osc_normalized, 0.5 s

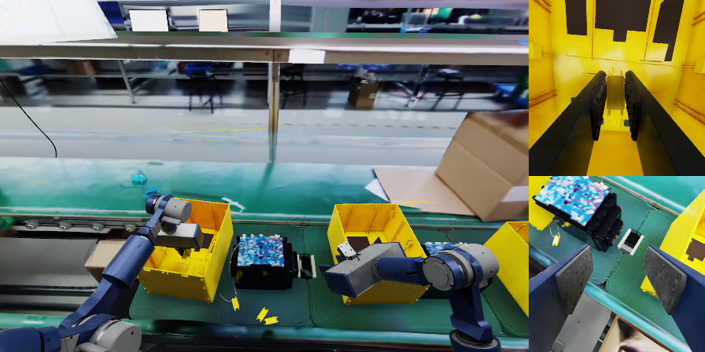R 458 -177 254, 51 29 -81, 49 -87 0, 49. L 600 268 94, 19 -1 -98, -8 -100 -1, 16. Base. Camera 115 0 854, 76 0 -65, 0 -100 0

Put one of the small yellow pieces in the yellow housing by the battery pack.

[0.000, 0.000, 0.000, 0.000, 0.000, 0.000, -0.12, -0.129, 0.030, -0.398, -0.021, 0.089, -0.028, 0.72, 0.000, 0.000, 0.000]
